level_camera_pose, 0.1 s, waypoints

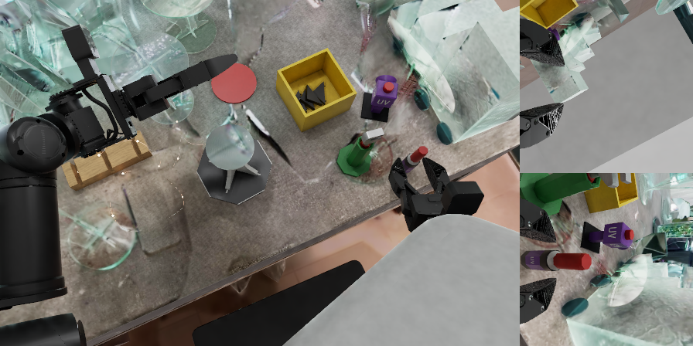R 311 784 273, 1 47 88, 100 -2 0, 47. L -47 544 355, 90 -8 42, 16 -85 -50, 48. Camera 836, 0 95 30, 100 0 0
R578696318501547588600498500047 L488636339590492542516415450048

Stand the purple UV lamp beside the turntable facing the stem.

R578694314501547588600498501048 L489636339590493542517415450048
